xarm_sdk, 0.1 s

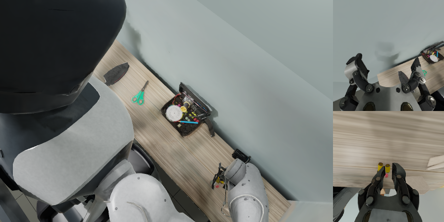R 279 -408 15, 1 0 -100, 13 -99 0, 18. L 353 448 356, 90 -37 -25, -38 -92 -1, 121. Camera 66 -265 994, 24 25 -94, 72 -69 0
right.set_servo_cartesian([278.9, -408.2, 14.7, 180.0, -0.3, 7.2])
right.set_gripper_position(128)
left.set_servo_cartesian([352.7, 448.5, 356.0, -177.5, -75.2, -24.8])
left.set_gripper_position(850)

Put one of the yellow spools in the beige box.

right.set_servo_cartesian([279.0, -407.4, 13.6, 179.9, -0.3, 7.2])
right.set_gripper_position(0)
